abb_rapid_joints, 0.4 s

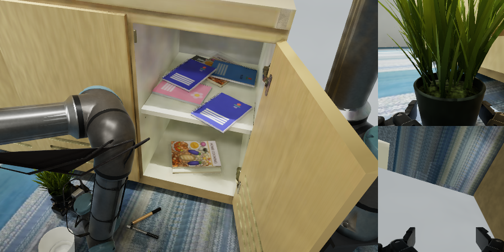R joints 15 -99 91 -91 -64 -71, 364 -852 870, 47 -2 -88, 2 100 -1, 88. L joints 22 7 97 -124 -30 18, 425 395 39, 63 76 -17, 77 -64 0, 88. Camera -326 -4 1006, 77 -13 -63, -11 -99 6
T_ROB_R: MoveAbsJ [15.4,-99.1,90.8,-91.3,-63.7,-71.0], vmax, fine, tool0;
T_ROB_R: g_MoveTo 87.6;
T_ROB_L: MoveAbsJ [21.5,7.5,96.7,-123.8,-30.3,17.5], vmax, fine, tool0;
T_ROB_L: g_MoveTo 87.6;

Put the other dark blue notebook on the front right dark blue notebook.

T_ROB_L: MoveAbsJ [19.6,7.1,96.4,-122.2,-32.0,16.3], vmax, fine, tool0;
